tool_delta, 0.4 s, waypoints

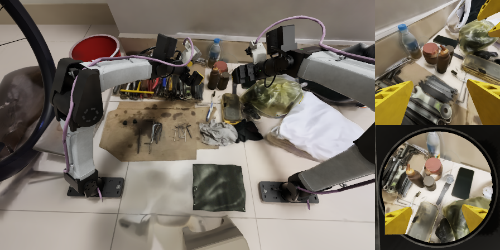R 241 447 469, -22 76 61, 94 1 33, 94. L 29 470 515, 75 52 40, 48 -1 -88, 94. Camera 613, -1 89 46, 100 1 0

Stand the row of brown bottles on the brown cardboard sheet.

R500497508500501499500 L497504512497502502500
